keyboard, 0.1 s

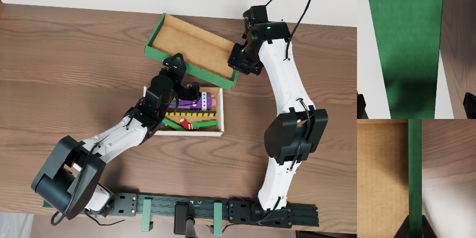R 201 768 426, -11 98 18, 92 16 -35, 8. L -2 727 409, 29 29 91, -25 94 -23, 89. Camera 925, 1 95 31, 100 -1 0

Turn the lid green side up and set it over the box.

R> x8 L> d1 w2
